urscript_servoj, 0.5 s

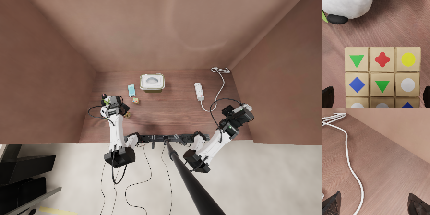R joints -48 47 52 -35 -1 -1, 195 -465 284, 57 -64 -51, -75 -67 1, 60. L joints 16 67 56 -62 -13 -34, 217 365 161, 19 31 -93, 82 -58 -3, 85. Camera 26 45 891, 30 -1 -95, -1 -100 0
servoj([-0.8375, 0.8172, 0.9029, -0.6180, -0.0153, -0.0254]) # right
rq_move(98) # right
servoj([0.2857, 1.1743, 0.9712, -1.0740, -0.2335, -0.5932]) # left
rq_move(30) # left

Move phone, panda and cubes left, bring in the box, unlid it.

rq_move(97) # right
servoj([0.1263, 1.2826, 1.2199, -1.1118, -0.1303, -0.2888]) # left
rq_move(52) # left
